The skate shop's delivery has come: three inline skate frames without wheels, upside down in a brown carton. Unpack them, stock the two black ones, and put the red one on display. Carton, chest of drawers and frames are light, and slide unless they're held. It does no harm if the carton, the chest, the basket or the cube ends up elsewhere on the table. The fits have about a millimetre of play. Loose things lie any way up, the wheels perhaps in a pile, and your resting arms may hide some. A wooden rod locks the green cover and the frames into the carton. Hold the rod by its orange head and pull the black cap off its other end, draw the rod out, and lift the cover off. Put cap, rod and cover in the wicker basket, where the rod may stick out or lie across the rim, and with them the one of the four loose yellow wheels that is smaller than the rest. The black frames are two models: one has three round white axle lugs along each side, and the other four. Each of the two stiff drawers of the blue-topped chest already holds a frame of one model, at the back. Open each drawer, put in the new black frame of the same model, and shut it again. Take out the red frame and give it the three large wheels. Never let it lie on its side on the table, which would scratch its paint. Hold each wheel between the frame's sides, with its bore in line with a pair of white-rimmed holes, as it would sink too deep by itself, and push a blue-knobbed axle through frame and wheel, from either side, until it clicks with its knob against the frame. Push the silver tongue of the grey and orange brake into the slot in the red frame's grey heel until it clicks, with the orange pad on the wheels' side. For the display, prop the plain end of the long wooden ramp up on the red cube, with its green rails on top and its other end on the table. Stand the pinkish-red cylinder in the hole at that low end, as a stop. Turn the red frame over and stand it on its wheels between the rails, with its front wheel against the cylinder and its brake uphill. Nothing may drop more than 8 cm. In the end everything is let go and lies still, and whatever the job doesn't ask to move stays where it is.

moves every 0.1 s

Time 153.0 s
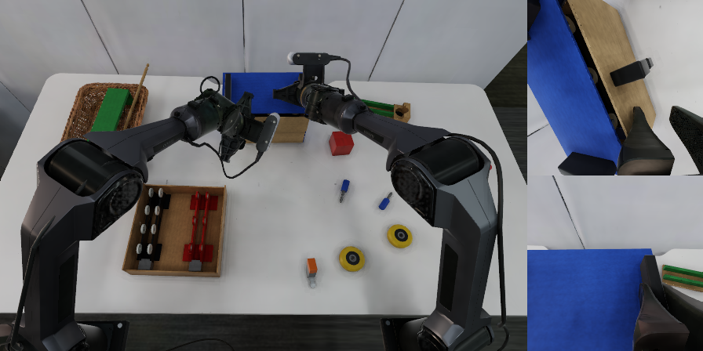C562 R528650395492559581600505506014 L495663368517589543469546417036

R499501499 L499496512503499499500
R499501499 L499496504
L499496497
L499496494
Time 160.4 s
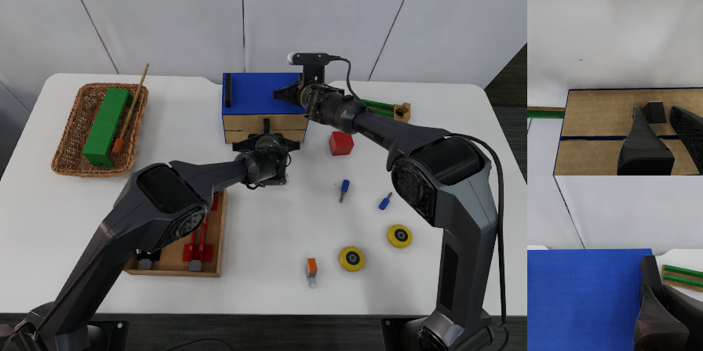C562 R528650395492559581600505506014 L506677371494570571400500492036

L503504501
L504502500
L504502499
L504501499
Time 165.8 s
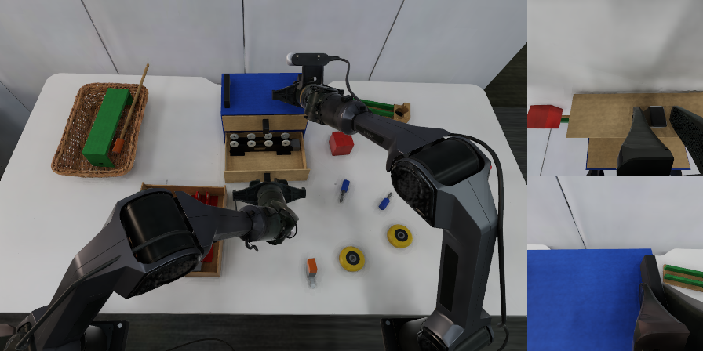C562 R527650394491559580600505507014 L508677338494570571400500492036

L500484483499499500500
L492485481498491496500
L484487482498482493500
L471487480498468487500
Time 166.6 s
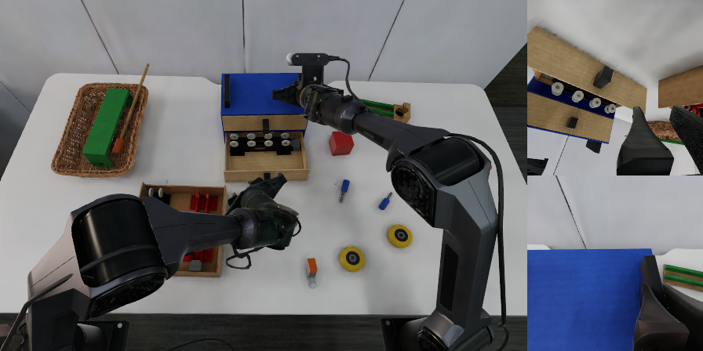C562 R527650394491559580600505507014 L493666327470575560428523435036

L455497472499449478500
L455502473498448478500
L455504474498448479500
L456505473498448479500
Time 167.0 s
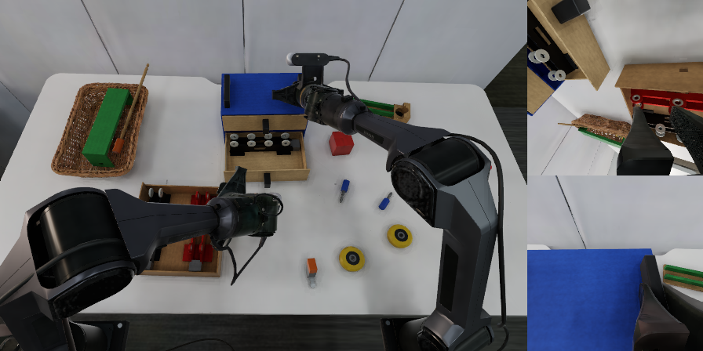C562 R527650394491559580600505507014 L478665319460583539482534408036

L457505473499448478500
L459505473499448478500
L462505474500449477500
L464506475500449477500
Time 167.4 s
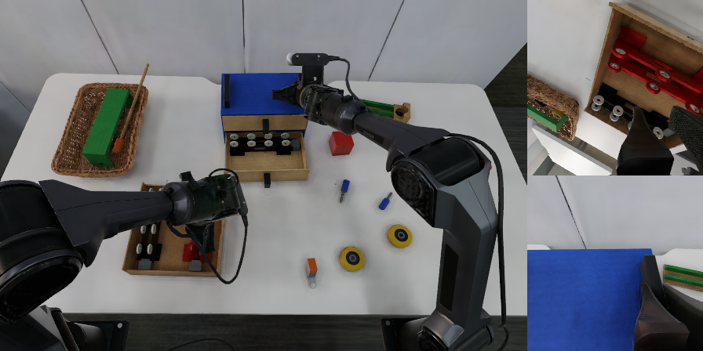C562 R527650394491559580600505507014 L462665311463592516543532416036

L465506475500449477500
L466505476500449477500
L467505477501449477500
L467505478501450477500
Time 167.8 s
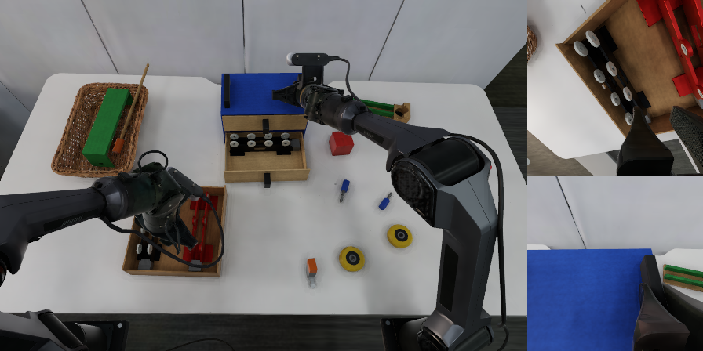C562 R527650394491559580600505507014 L447666303481598499588517455036

L468504479502451477500
L476503485502460482500
L484502490502470486500
L493501497502484491500
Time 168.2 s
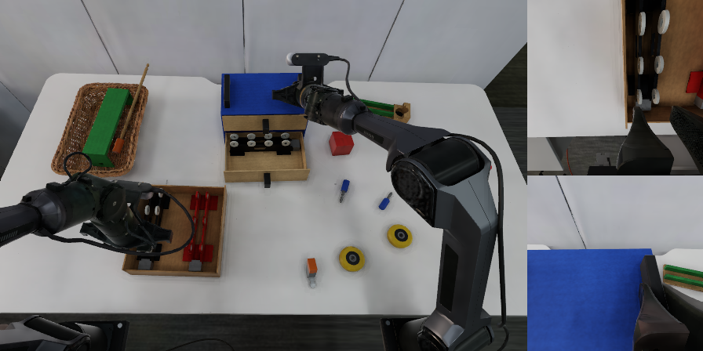C562 R527650394491559580600505507014 L438667296499600495600501498036

L499501500502493495500
L502501502503497497500
L503501502503499498500
L503501502
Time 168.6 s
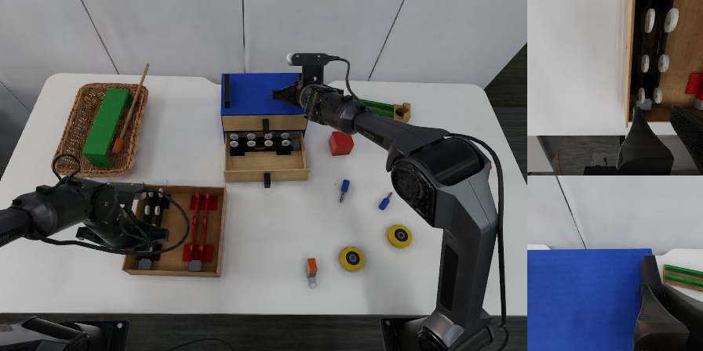C562 R527650394491559580600505507014 L437667295502600496600499502036

L503500502
L503500502
L502500501
hold
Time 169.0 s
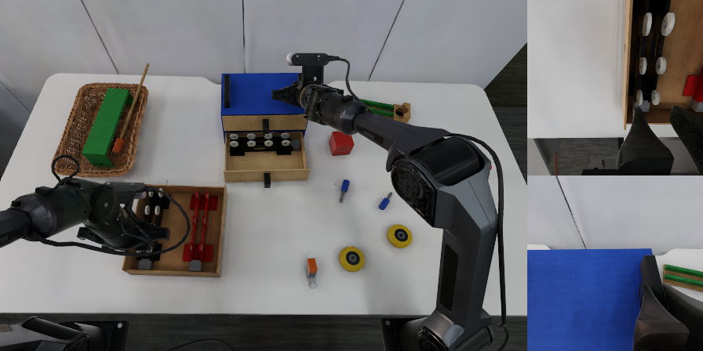C562 R527650394491559580600505507014 L438667296503600498600497502036

hold
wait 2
L500503500
L500507500
L500513500
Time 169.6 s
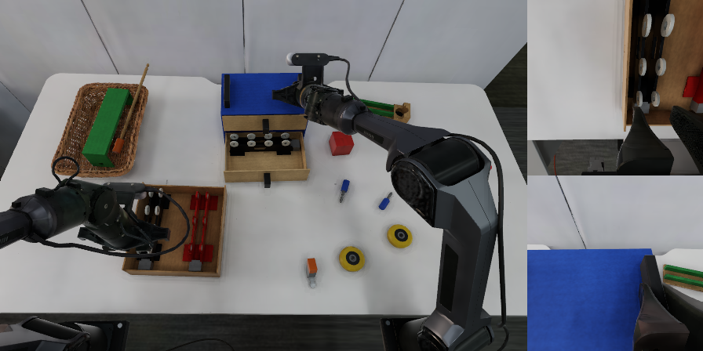C562 R527650394491559580600505507014 L438668296503600499600497502036

L501517499500501499500
L501517499
L500515499
L500513499
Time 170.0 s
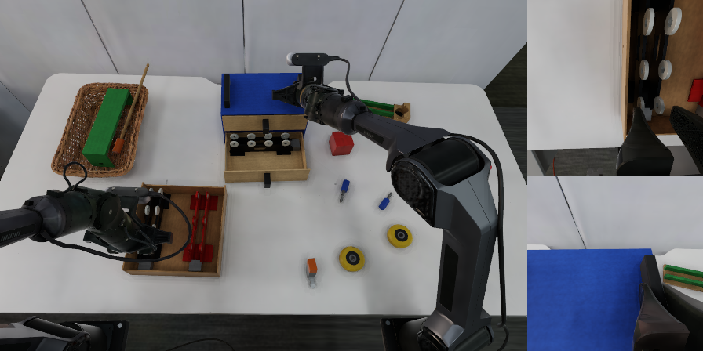C562 R527650394491559580600505507014 L438673296504600500600496501036

L499512499
L499511499
L499509499
L499509498
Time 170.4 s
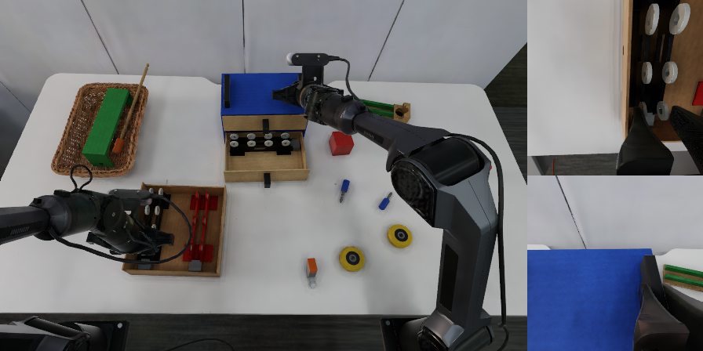C562 R527650394491559580600505507014 L438676297504600500600496501036

L499510498
L499508498
L499505498
L499503498
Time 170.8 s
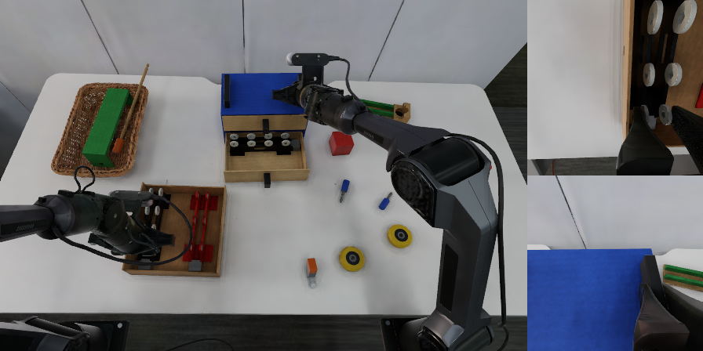C562 R527650394491559580600505507014 L438677297504600500600496501036

L499503498
L499503498498499501464
L499503498498499501464
L499502498499500501474
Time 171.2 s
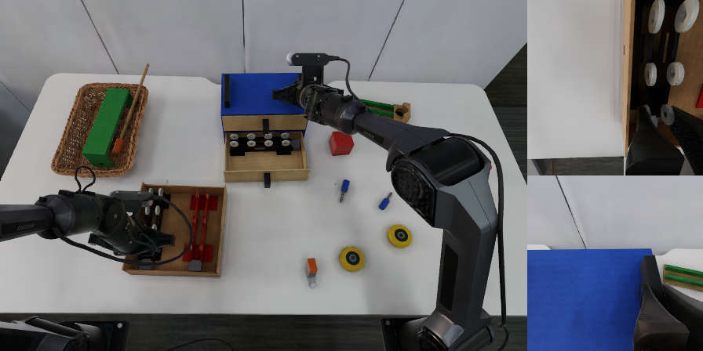C562 R527650394491559580600505507014 L438677296504600500600496501027

L499502498499500501474
L499502498498500501474
L499502499
L499502499
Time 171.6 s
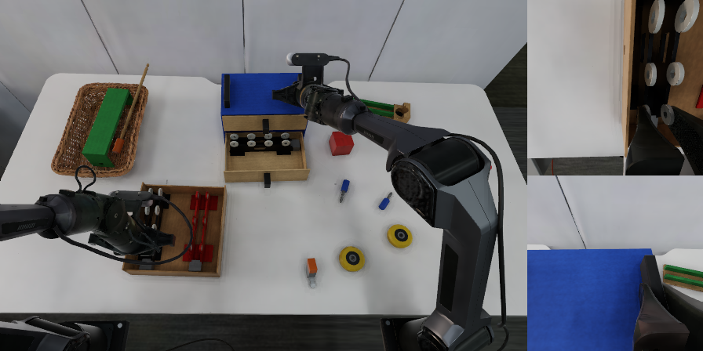C562 R527650394491559580600505507014 L438677296504600499600496502027

L499502499
L499502499
L499502499
L499502498
L499502499
L499502499
L499502498
L499502499
L499502499
L499502499
L499502498
L499496498
L499490498
L499478499
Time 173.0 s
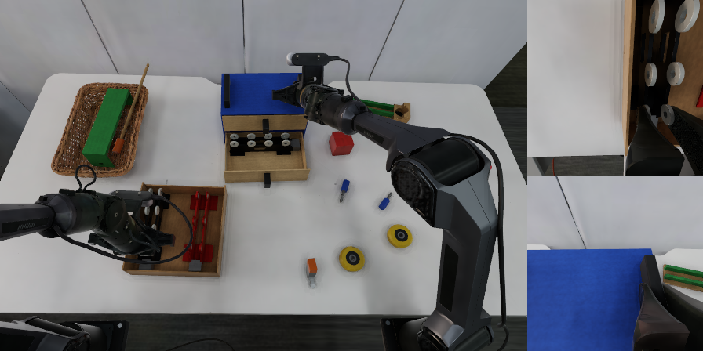C562 R527650394491559580600505507014 L438676296504600498600496501027

L500465500
L500456504
L500452505
L501457504
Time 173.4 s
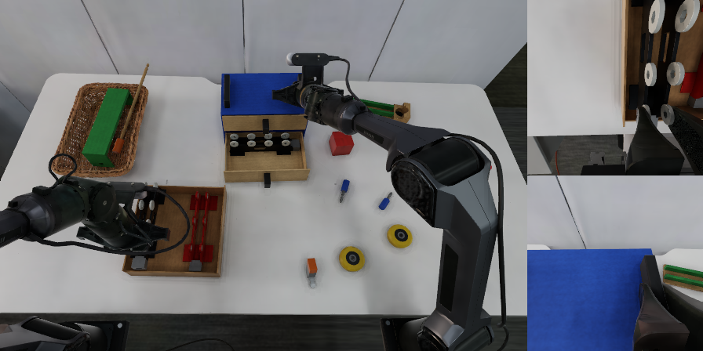C562 R527650394491559580600505507014 L438665295503600496600497501027

L501462504
L512472515503509501490
L522479527505518501490
L538482543506531502490
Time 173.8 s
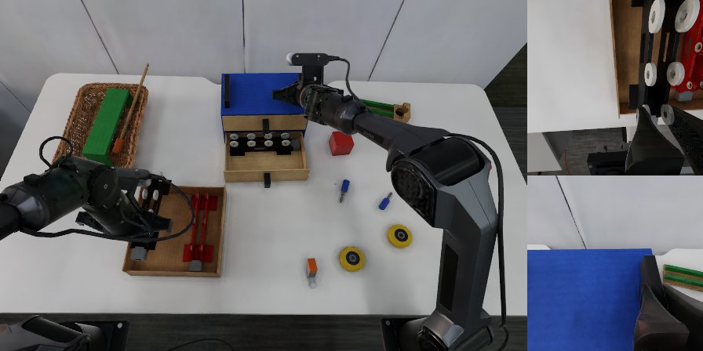C562 R527650394491559580600505507014 L442657300502600496600498491027

L549484555507540503490
L555483560507545504490
L556482560507546504490
L556480559507547505490
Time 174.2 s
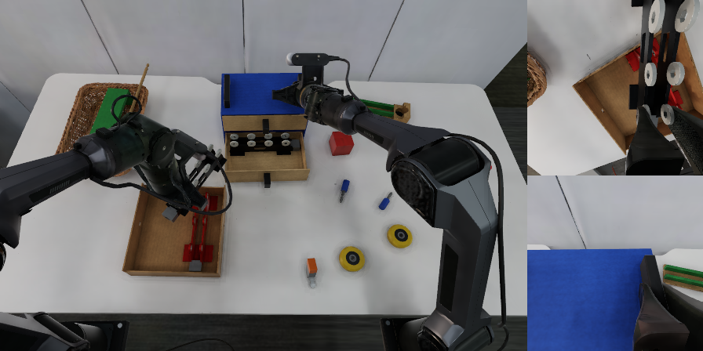C562 R527650394491559580600505507014 L461655321498600502584503446027

L556479558507547505490
L555483558507547505490
L554488557507546504490
L552500555506544504490
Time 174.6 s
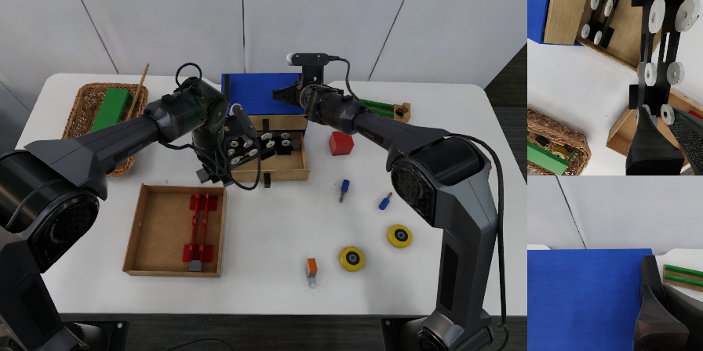C562 R527650394491559580600505507014 L479654341495600508545510411027

L551509553506542504490
L541509541506534503490
L532505531505527502490
L518495518504515501490
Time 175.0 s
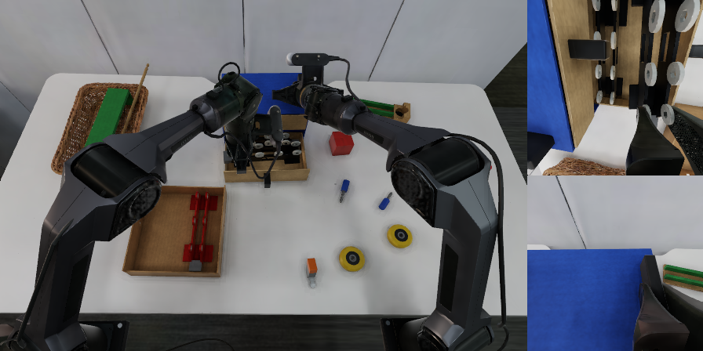C562 R527650394491559580600505507014 L492662353495599513510513401027

L510487510504508499490
L505484504503503499490
L504483503503502498490
L504483503503501498490
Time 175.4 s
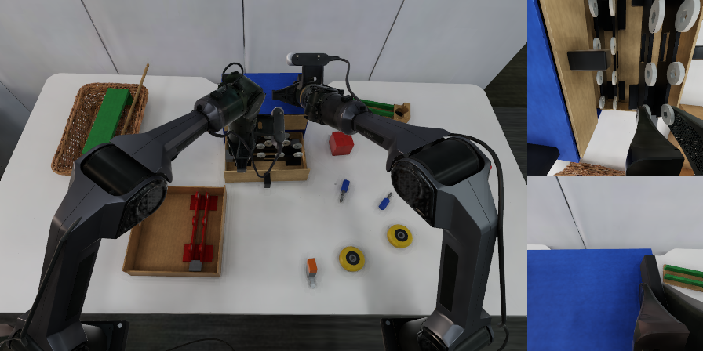C562 R527650394491559580600505507014 L492663354495599512507513401027

L504483503503501498490
L504484503503501498490
L503487502503501499490
L502492501
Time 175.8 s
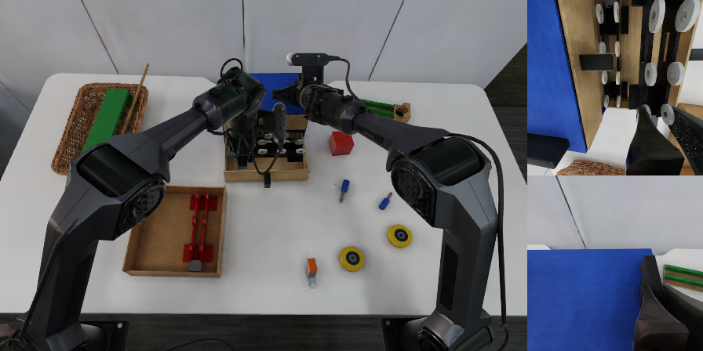C562 R527650394491559580600505507014 L493659355496599515506515401027

L501497501
hold
hold
hold
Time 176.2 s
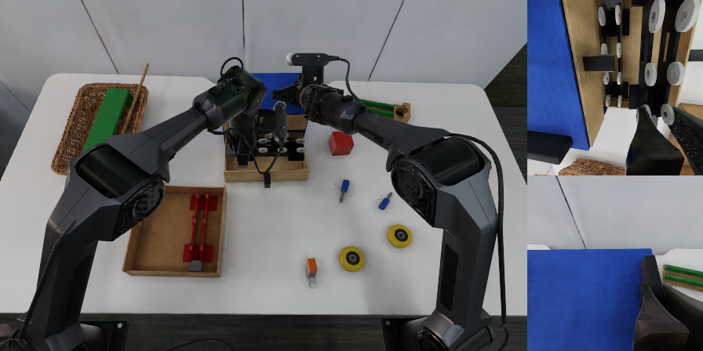C562 R527650394491559580600505507014 L493659355496599515505516401027

hold
L500504500
L500507499499500500490
L500513500498500500490
L500520500497500500490
L500527500497500501490
L500529501
L500522501
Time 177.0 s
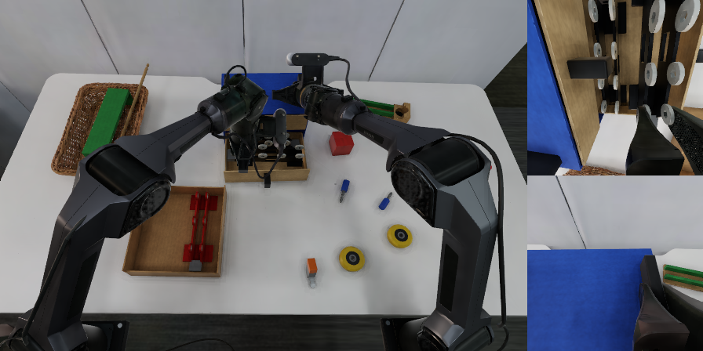C562 R527650394491559580600505507014 L493665355495599513504513401027

L500520501
L500518501
L500518501499499499490
L499518500
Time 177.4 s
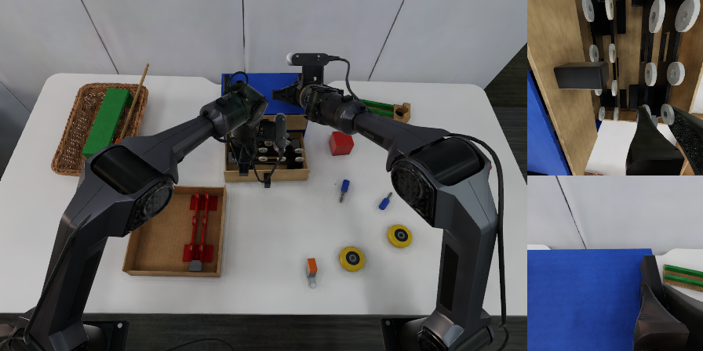C562 R527650394491559580600505507014 L494669355495599513504514401027

L498516500
L499516500
L499515500
L499515500
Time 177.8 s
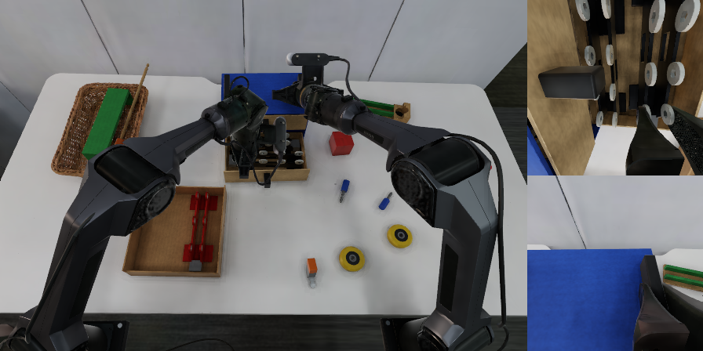C562 R527650394491559580600505507014 L494672355495599513503513401027

L499513499
L498510499
L498508499
L498507500
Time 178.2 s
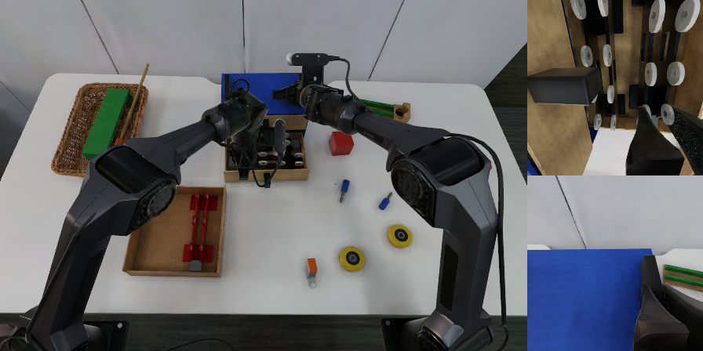C562 R527650394491559580600505507014 L494673355495599513503513401027

L499507500
L499507500
L499506500
L499504499
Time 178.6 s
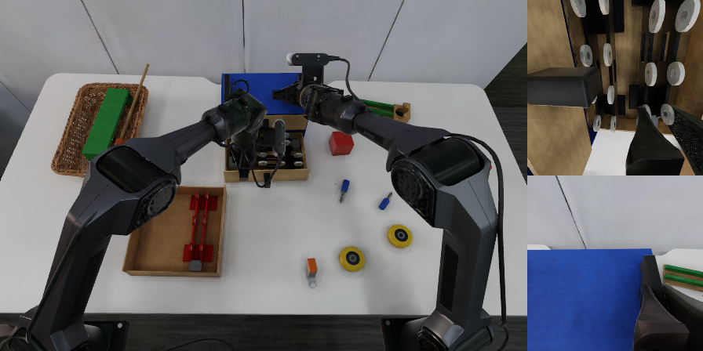C562 R527650394491559580600505507014 L494674355496599513504513401027

L499503499
L499502499
L499502499
hold
hold
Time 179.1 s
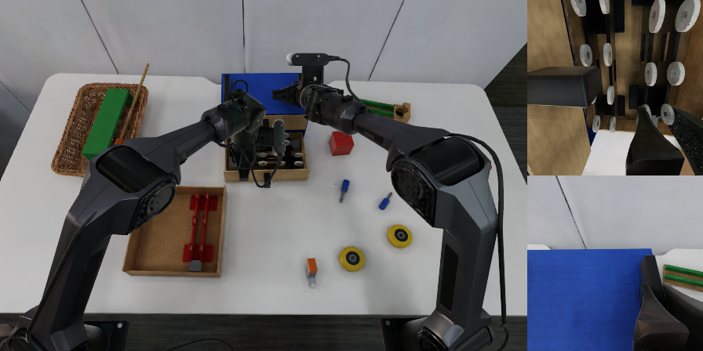C562 R527650394491559580600505507014 L494674355496599513505513401027

L499501500499500501514
L499501500499500501509
L500501500499501501506
hold
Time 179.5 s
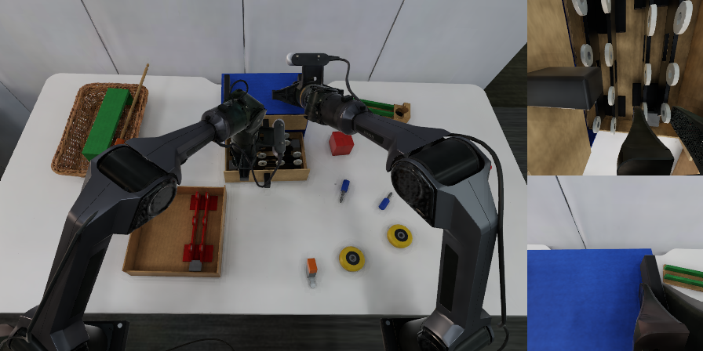C562 R527650394491559580600505507014 L494674355496599513505513401036

hold
hold
L499493498
L500487497
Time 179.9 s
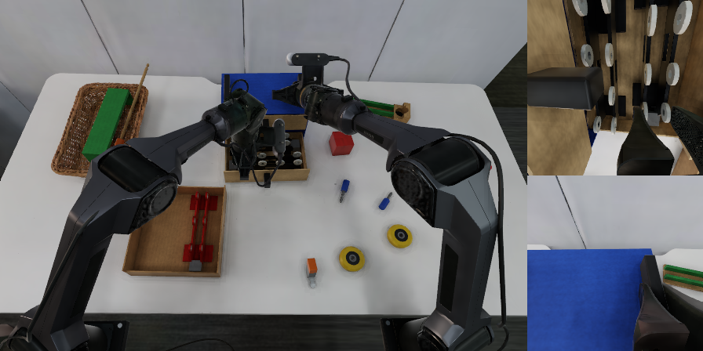C562 R527650394491559580600505507014 L494674355495599512505512401036

L500476496
L501464495
L504466494503502500500
L508473492504505501500
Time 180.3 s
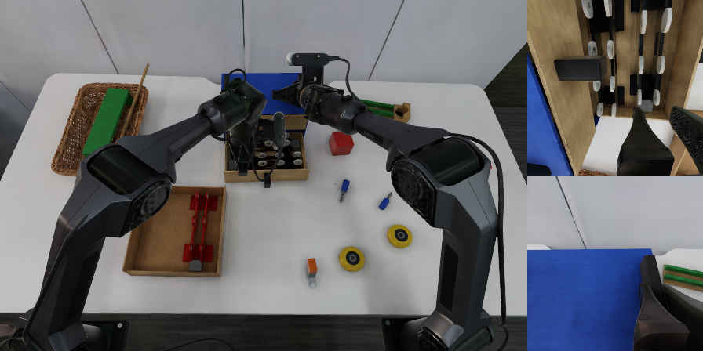C562 R527650394491559580600505507014 L494666354495599513504513401036

L519483480510516506500
L527490469515526512500
L536492462521534516500
L543491460525538517500
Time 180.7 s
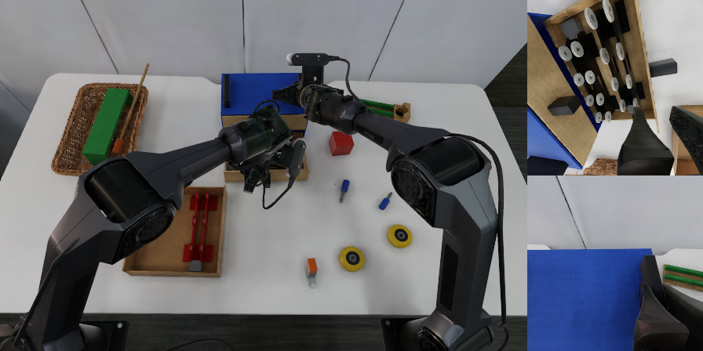C562 R527650394491559580600505507014 L502664343486595529473525407036

L545501469526540517500
L546512478526540517500
L544526490525538516500
L540538498523535516500
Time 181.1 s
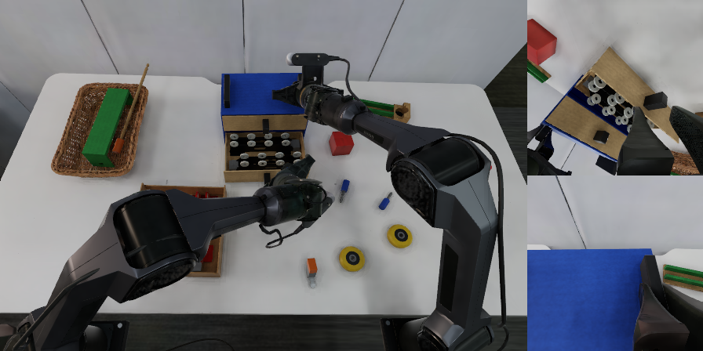C562 R527650394491559580600505507014 L517668336488579560430536438036

L529536505516526512500
L519528509510517507500
L509518516505508503500
L505512522503503500500
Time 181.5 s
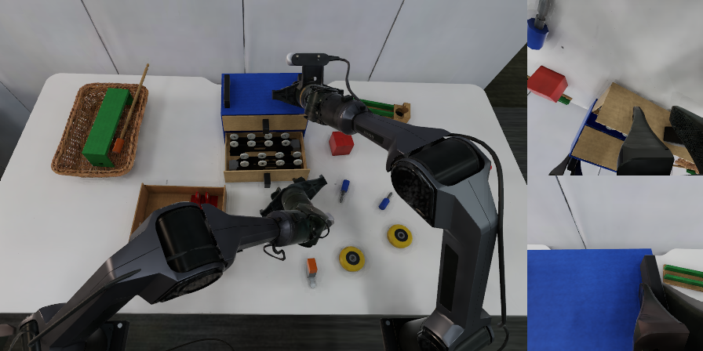C562 R527650394491559580600505507014 L522679338493572569417534456036

L503505530
L501501535
L501498542
L500497549
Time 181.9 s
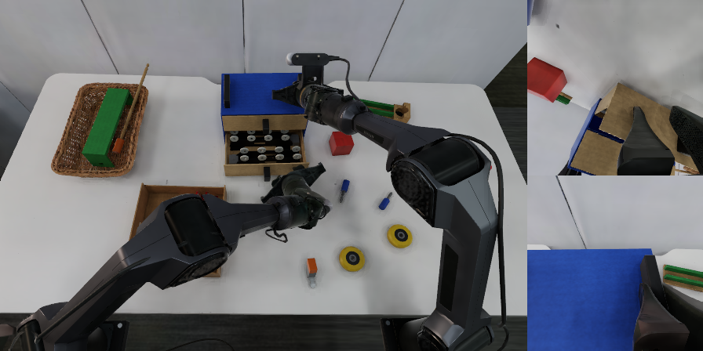C562 R527650395491559580600505507014 L523680349494571570417535457036

L499496554
L498496555
L498496549
L498496543
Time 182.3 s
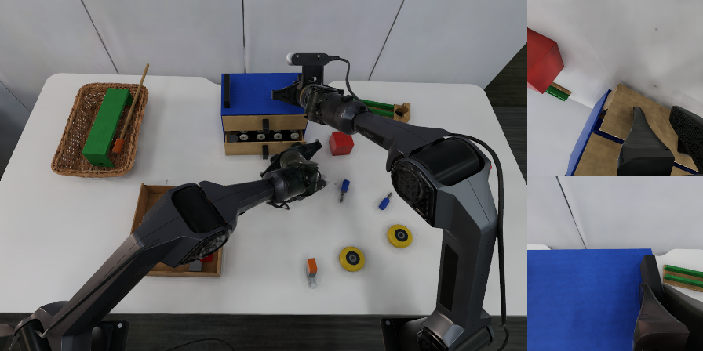C562 R527650395491559580600505507014 L522680365494572570417535457036

L499496532501502499500
L499496525
L499496519
L497496518
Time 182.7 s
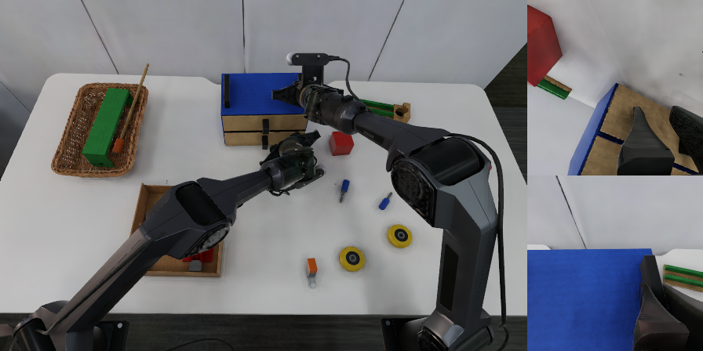C562 R527650395491559580600505507014 L522681371495572569416535458036

L497496513
L497496509
L497496501
L497497495
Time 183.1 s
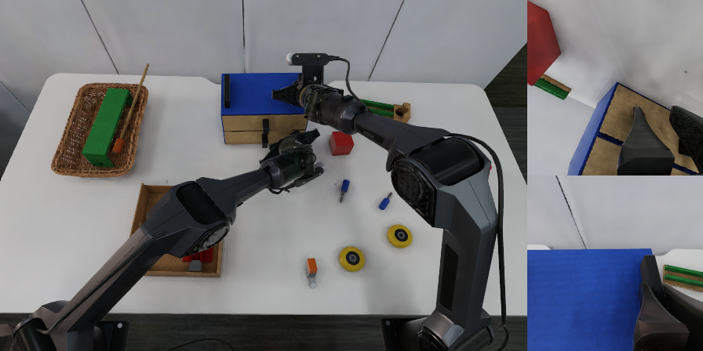C562 R527650395491559580600505507014 L521681372494572569416534457036

L498496492
L501494491
L504492495
L507492497
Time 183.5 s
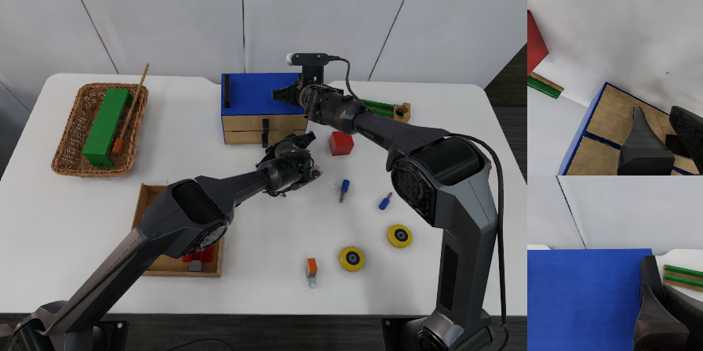C562 R527650395491559580600505507014 L519682370492572569417534456036

L507493498
L506493499
L506493499
L506493499
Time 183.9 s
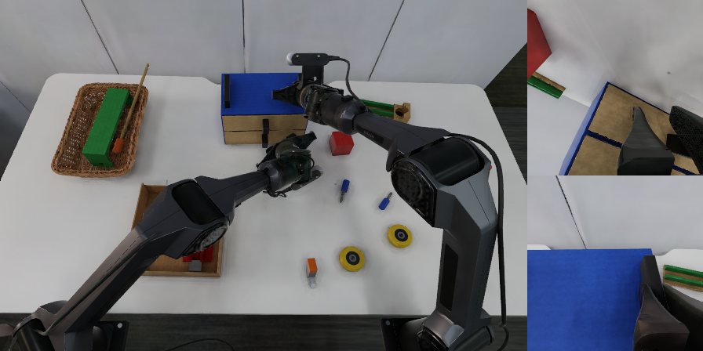C562 R527650395491559580600505507014 L520681370493572569417534456036

L505494499
L503497499
hold
hold
